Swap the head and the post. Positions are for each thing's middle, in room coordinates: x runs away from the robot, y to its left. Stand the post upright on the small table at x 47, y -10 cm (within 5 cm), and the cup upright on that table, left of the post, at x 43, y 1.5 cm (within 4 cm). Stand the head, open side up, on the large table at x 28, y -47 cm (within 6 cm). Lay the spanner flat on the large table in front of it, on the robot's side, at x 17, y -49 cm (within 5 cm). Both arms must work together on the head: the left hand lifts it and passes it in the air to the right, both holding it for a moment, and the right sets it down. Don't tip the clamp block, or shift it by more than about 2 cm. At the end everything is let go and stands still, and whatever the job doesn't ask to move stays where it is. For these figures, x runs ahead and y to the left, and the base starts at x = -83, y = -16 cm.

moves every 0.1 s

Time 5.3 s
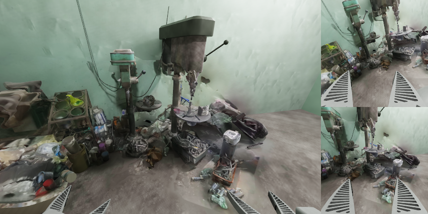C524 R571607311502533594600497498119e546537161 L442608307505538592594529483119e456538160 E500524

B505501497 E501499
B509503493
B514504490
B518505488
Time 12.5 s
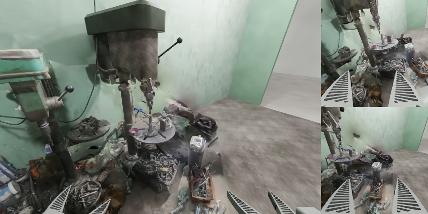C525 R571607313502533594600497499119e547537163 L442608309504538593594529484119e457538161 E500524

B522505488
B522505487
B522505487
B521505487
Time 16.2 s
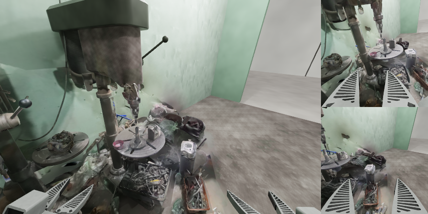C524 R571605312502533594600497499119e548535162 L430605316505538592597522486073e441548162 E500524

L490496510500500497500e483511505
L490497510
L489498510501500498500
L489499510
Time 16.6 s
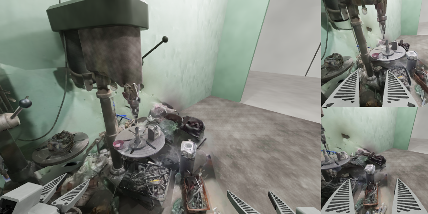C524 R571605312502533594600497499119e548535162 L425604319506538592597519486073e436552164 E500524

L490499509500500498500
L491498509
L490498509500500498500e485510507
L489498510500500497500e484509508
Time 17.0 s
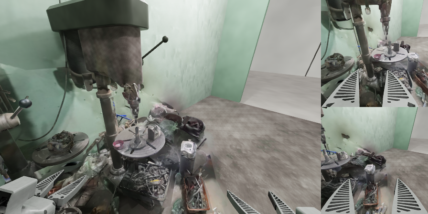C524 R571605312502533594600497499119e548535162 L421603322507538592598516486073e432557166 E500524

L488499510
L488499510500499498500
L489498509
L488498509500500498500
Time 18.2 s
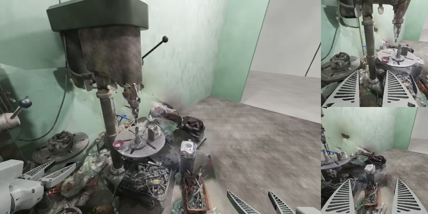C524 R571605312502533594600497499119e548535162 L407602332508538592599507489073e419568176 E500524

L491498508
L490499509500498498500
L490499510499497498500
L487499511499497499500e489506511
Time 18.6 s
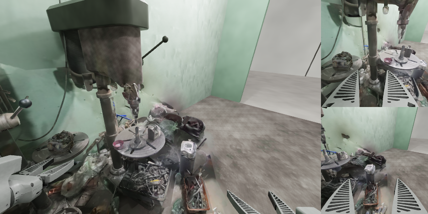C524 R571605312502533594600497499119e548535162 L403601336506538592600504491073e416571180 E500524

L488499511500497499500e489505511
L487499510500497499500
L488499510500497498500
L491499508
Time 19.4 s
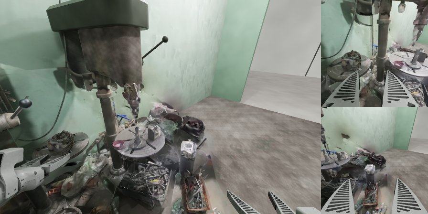C524 R571605312502533594600497499119e548535162 L394602342495539592600501505073e412578188 E500524

L493500512500494500500
L493500511500494499500
L492500512500493499500
L491500512499492500500
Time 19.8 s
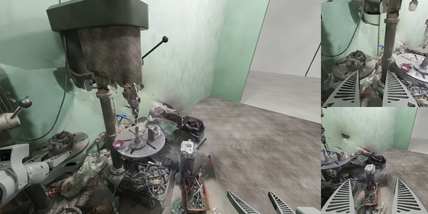C524 R571605312502533594600497499119e548535162 L391603346486540591599501515073e412585195 E500524

L491500512499492500500
L494499512500493500500
L494499512501493500500
L492500512500493500500
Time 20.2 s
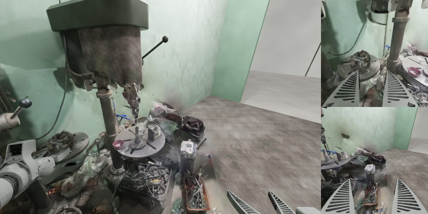C524 R571605312502533594600497499119e548535162 L389604351476540588597501526073e412592204 E500524

L489500511500492500500
L490500512500492499500
L492500511500493499500e495507521
L492500511500493499500e493504521
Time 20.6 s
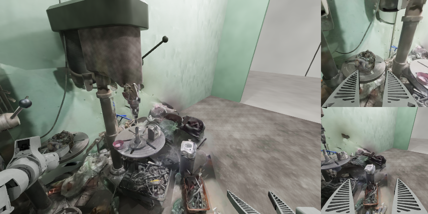C524 R571605312502533594600497499119e548535162 L386605355467542585593500536073e413597213 E500524

L490500511499492500500
L490499513500492500500
L491499513500492500500e502509528
L490500510500493500500e501507524
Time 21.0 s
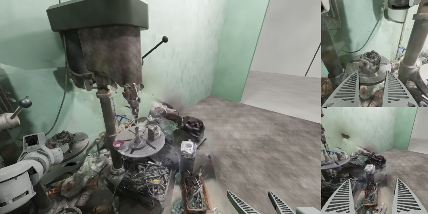C524 R571605312502533594600497499119e548535162 L383606359458543580589501546073e413601223 E500524

L491498512500493500500
L490499512500492500500
L490500513500492500500
L489500512500492500500
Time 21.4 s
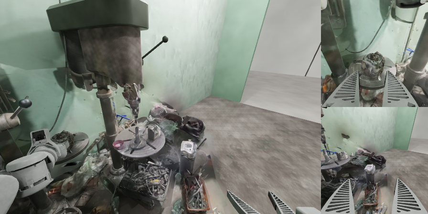C524 R571605312502533594600497499119e548535162 L379607363449543575583501556073e416604233 E500524

L491499511500493499500
L491499510500493499500e521511530
L491500510500493500500e524511531
L497501512500494499500
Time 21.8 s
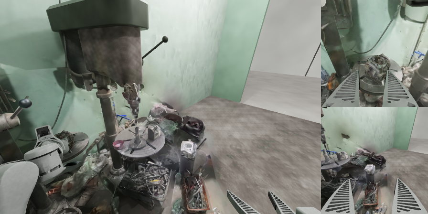C524 R571605312502533594600497499119e548535162 L376607367442544569577501564073e422607244 E500524

L497501511500494499500
L494500509500495500500
L494499508500495500500e520504522
L495499506500496500500e523505521
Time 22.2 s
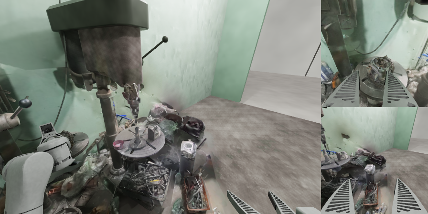C524 R571605312502533594600497499119e548535162 L373607369436544563571502570073e427608251 E500524

L503501509500498498500
L500501507500497499500
L497500506500497500500
L496499505500497500500e517501516
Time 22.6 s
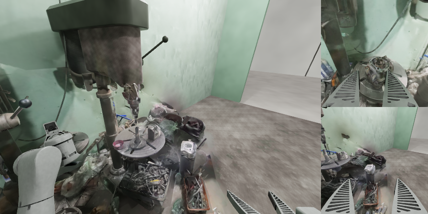C524 R571605312502533594600497499119e548535162 L373608372435545561569501572073e431609256 E500524

L496499505500497500500e520501517
L503502507500498498500
L500501506
L498499505500498500500
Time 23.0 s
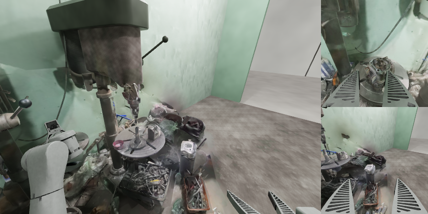C524 R571605312502533594600497499119e548535162 L372608374433545558566501575073e437609261 E500524

L496499504500497500500e513499513
L497499505500497500500e516498515
L501500507500498499500
L499500506500497499500
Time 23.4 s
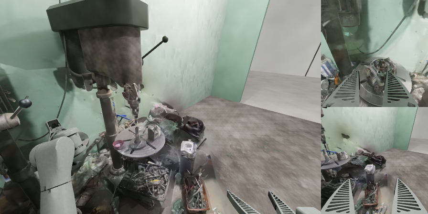C524 R571605312502533594600497499119e548535162 L370609375430546555563502578073e441608265 E500524

L498499505
L499498504500498500500
L499498502e508499506
L500498502e507499504
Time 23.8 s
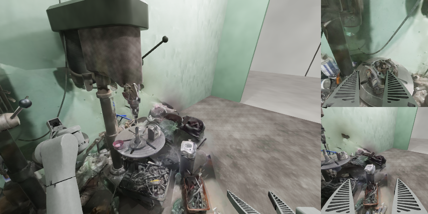C524 R571605312502533594600497499119e548535162 L370608376429546553560502580073e442608268 E500524

L502499503
hold
hold
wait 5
L495501503500500500470
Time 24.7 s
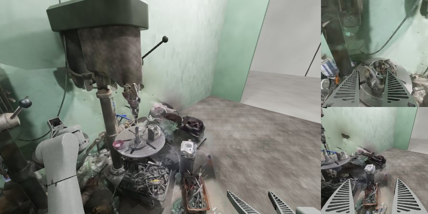C524 R571605312502533594600497499119e548535162 L370608376429546553561502579073e443608269 E500524

L490502506500501500470
L488500507500501500488
L488498508
L488498509
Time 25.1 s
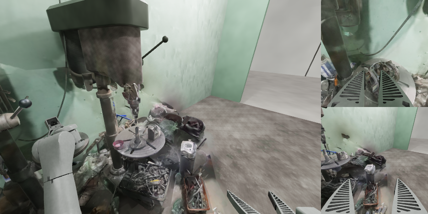C524 R571605312502533594600497499119e548535162 L366609378429546554561502579041e440607270 E500524

L489499509e496496508
L493498506e500498506
L494498506
L492499506
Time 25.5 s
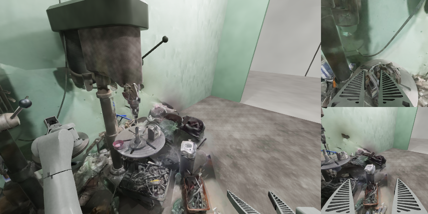C524 R571605312502533594600497499119e548535162 L362610381430547554562502579041e438605272 E500524

L490498506500500500500
L491497506
L495498504
L496500503500501499500
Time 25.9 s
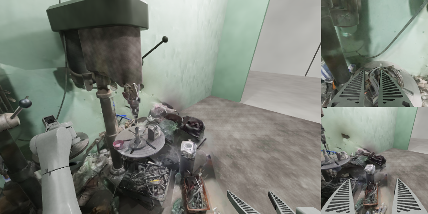C524 R571605312502533594600497499119e548535162 L359610383430547554562502579041e436604274 E500524

L495501504
L495501504
L496502505500501500500
L496500504
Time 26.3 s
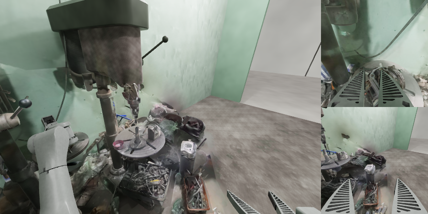C524 R571605312502533594600497499119e548535162 L358611384431548554563502578041e435604275 E500524

L497500503500501499500
L498501503
L499503502500502499500
L499503502
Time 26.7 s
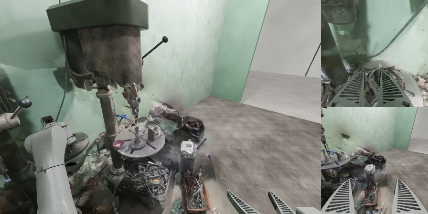C524 R571605312502533594600497499119e548535162 L357612385432549555564501577041e433603275 E500524

L498504501499501499500
L499505501
L499504502499502499500e490499496
L499504502e489499495
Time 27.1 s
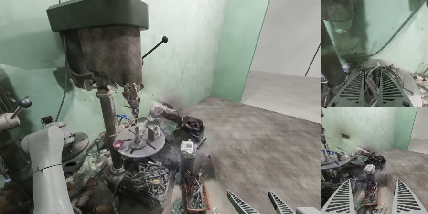C524 R571605312502533594600497499119e548535162 L357613386435551556566501575041e431603275 E500524

L495505497
L497506499499501500500
L498503500500501499460
L498501499500500500460
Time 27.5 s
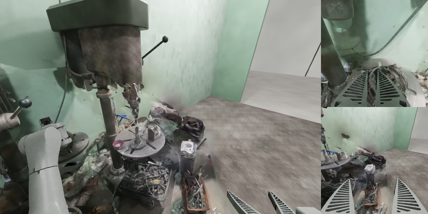C524 R571605312502533594600497499119e548535162 L355614385435551556566501575021e429603274 E500524

L500500500500500500479
L501501500499500500482
L501501500499500500482
L501501500500500500482
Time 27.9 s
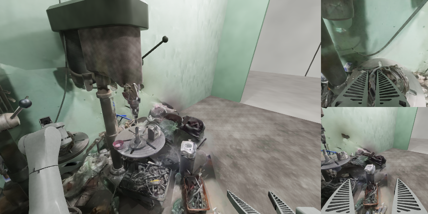C524 R571605312502533594600497499119e548535162 L355614385435551556566501575020e429603274 E500524

hold
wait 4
R497500503500494500460 L505496499500501500490
R494500506501489500460 L508492497500502501490
R492499508502488501460 L509489497501503501490
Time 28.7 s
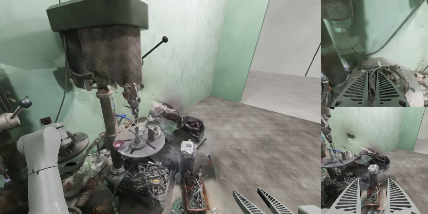C524 R570605314493533594600497509070e553540162 L357614384436552557567502574020e430603273 E500524

R492499507501489501478e531522499 L510488496502504501490
R493499507501490500487e533519500 L512490495502506502490
R491500506501489500500 L511492493502506502490
R493500506501490501500 L510493492502506502490
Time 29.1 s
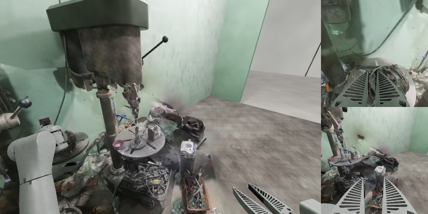C524 R568605316479531593597498523052e564548162 L362611382440549563573501569020e429605267 E500524

R494500506501491501500 L511493493503506502490e488504474
R494500506501492500500 L509494491503506502490e486504470
R494500505501492500500 L506493489503505503490
R494499505501491501500e528513507 L508493490503506503490
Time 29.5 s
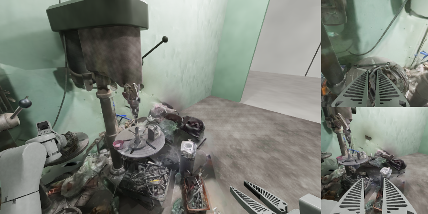C524 R567604317468530590594498534052e572555165 L366611378445547569579501562020e425607257 E500524

R496500505501492501500e527510507 L509493493503506502490
R495500505501493500500 L508494493502505502490
R495498505501493500500 L510493493502505502490
R495498505501492500500 L512493494503506502490e487497474
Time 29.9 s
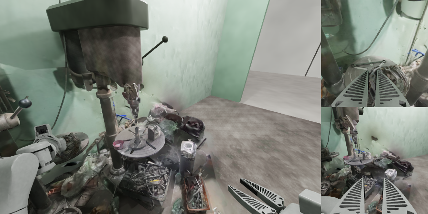C524 R566604319459529586590498544052e582558168 L370611375450545575584501555020e423607248 E500524

R495499505501492500500 L511493493503505502490e485495473
R495499505501492500500 L509494491502504502490
R497500504501495500500 L504494494501503502490
R497500504501496500500 L508494497501503501490
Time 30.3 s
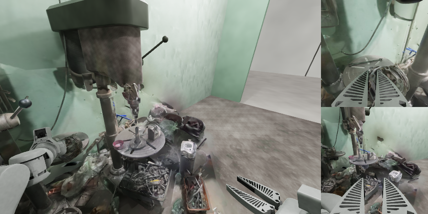C524 R564605320451528583586498552052e588563171 L374610372454543578586502550020e419606239 E500524

R496499504501495501500 L511494497502503501490
R496498505501494501500 L514496496501504500490e492495483
R496498505501494500500 L515497495501504500490e490494483
R496498504501494500500 L511494494501503502490
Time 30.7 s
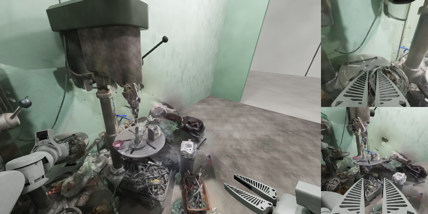C524 R563604322445527579581498558052e593566175 L379611370458543580589502545020e417605235 E500524

R496499504500494500500 L510494494501503501490
R498499504500496500500 L510495498501503500490
R496500504500497500500 L510496498501503500490
R494500504500497500500 L512497497501503501490e491493487
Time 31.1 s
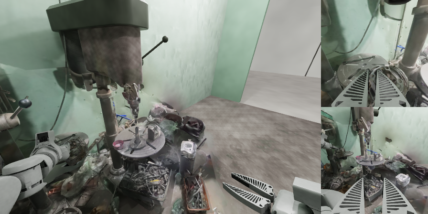C524 R562604323440527576578498562052e597568178 L383611368462543582591502542020e417604231 E500524

R493500505 L515496496501504501490e490492486
R493500505500497500500 L513496495501503501490
R493500505 L514496496501503500490
R493500505500497500500 L516496497501504500490
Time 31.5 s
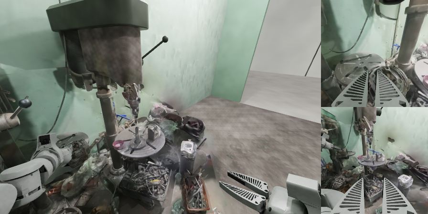C524 R559604325438527573576497565052e600569181 L388611366465543583593503538020e415602226 E500524

R494500505 L515496498501504500490e491493491
R492500505 L514496498501503500490e490492491
R490501505 L512496497501503500490
R489501506500500499500 L515496496501503500490
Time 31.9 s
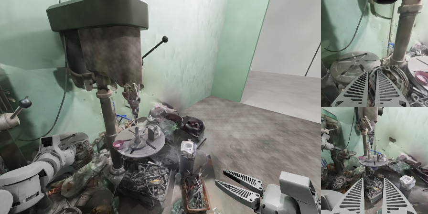C524 R557605326437527573575498566052e601570183 L392612365469544584594502534020e413600223 E500524

R489501506 L516496496501504500490
R489500506 L516496497501504500490
R489501506499500499500 L516497497500504500490
R491501505 L513495498e491492494
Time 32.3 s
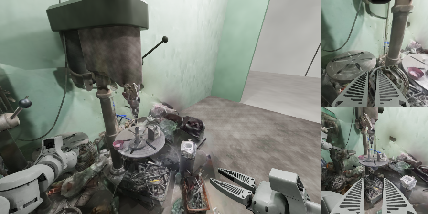C524 R552606328438529573575497566052e603572185 L398612362473545585596502529020e412599219 E500524

R490500504 L514497497501503500490e490491492
R489500505 L513496497501503501490
R489501506499500499500 L516497496501504500490
R489501506 L517497496501504500490
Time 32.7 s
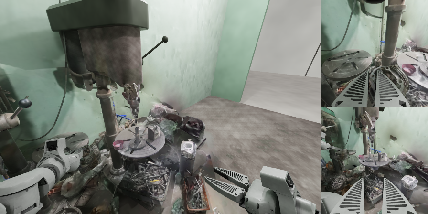C524 R549606330438530573576497565052e604573187 L402612361476545586597502525020e410597217 E500524

R488500506 L516497496500504500490
R488500506500501500500 L515496497501504500490
R490499505 L514497497501503500490
R490500505 L512497497501503500490
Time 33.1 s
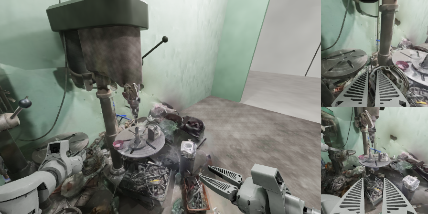C524 R544606332439530573576498565052e605574189 L408613359481545587598502520020e410595214 E500524

R490501506499500499500 L515496497501503500490e493493495
R490500506 L515496497501503500490e493492495
R488500505500500499500 L516496497500504500490
R488500506 L516497496500504500490
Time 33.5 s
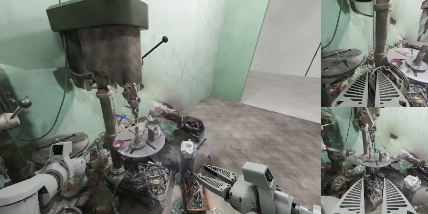C524 R541607333439532573577498564052e607576192 L413613357484546588599502517020e408593212 E500524

R489500506500501499500 L516497496501504500490
R491500505 L513497497501503500490
R490499505499500499500e508503512 L514496498501503500490
R489500506e510503514 L516497498501503500490
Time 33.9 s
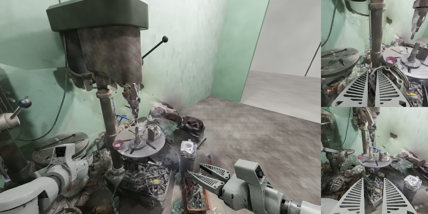C524 R537608336441533573577498563052e608578196 L418614355488546588599502512020e408591210 E500524

R487500506 L517497498501504500490
R487500506500500499500 L516496498501504500490
R488500506 L516496498500504500490
R488499506499500499500 L517497498500504500490
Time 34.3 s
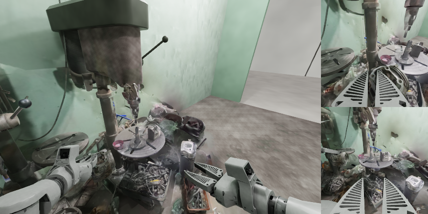C524 R532608338441535573578498563052e610580200 L423614354493547588600502507020e407591209 E500524

R492499505 L513497499
R491499505 L513497501
R488500506500501500500 L514498502501502500490
R487499507 L515497503501503500490e495498504
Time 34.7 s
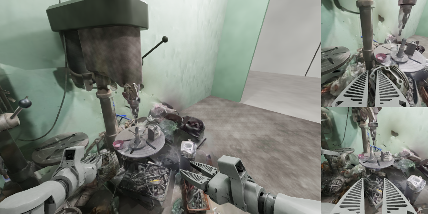C524 R528609340442536574578498562052e611583206 L428615354496548588600502504020e407591209 E500524

R487499507500500499500e507506520 L515496503501503500490
R487499508e508506523 L517497503501503500490
R490499506500500498500 L512496504501502500490
R491499506 L511495505501502500490
